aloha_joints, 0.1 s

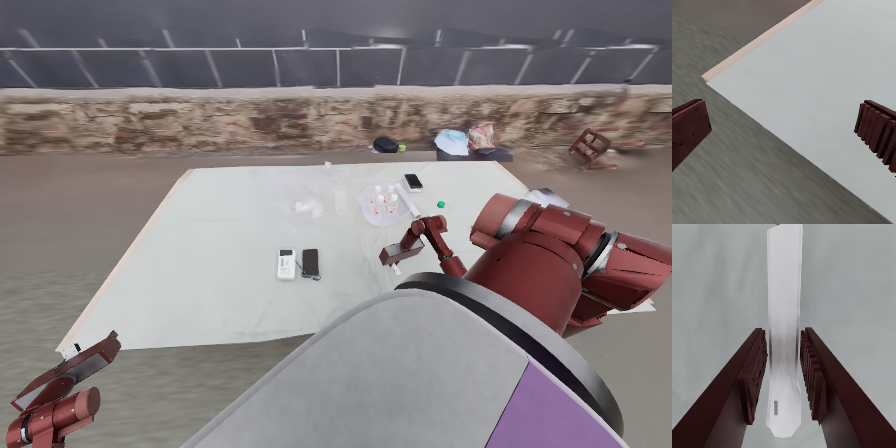R joints 80 -71 -61 -99 22 88 -3, 282 -573 92, 15 -6 -99, -35 -94 1, 20. L joints 74 89 -78 -82 9 45 -16, 641 411 191, 80 1 -60, 0 -100 -1, 92. Base. Head -40 48. Camera 46 -39 927, 51 -43 -74, -64 -77 0
[1.297, 1.546, -1.366, -1.424, 0.156, 0.790, -0.285, 1.00, 1.388, -1.239, -1.072, -1.727, 0.385, 1.543, -0.056, 0.22, 0.000, 0.000, 0.000, -0.697, 0.839]

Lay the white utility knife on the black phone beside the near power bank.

[1.297, 1.546, -1.366, -1.424, 0.156, 0.790, -0.285, 1.00, 1.508, -1.278, -1.157, -1.692, 0.289, 1.571, 0.026, 0.00, 0.000, 0.000, 0.000, -0.697, 0.836]
